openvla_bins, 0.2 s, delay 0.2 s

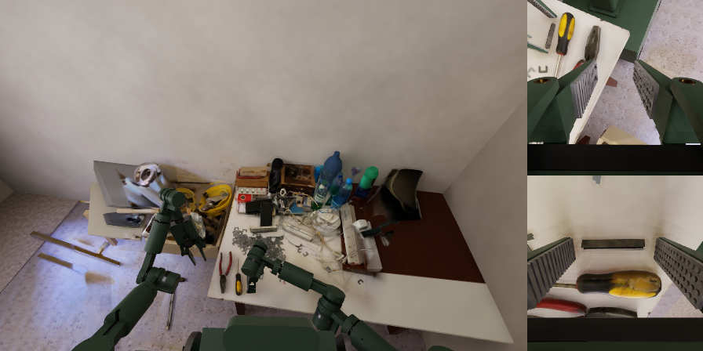R -73 505 1140, -17 69 70, 12 72 -68, 79. L -288 376 1077, 27 88 40, -93 34 -13, 38. Camera 1185, 2 -69 -72

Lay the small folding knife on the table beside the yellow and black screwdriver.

129 124 123 128 128 128 239 128 128 128 128 128 128 119
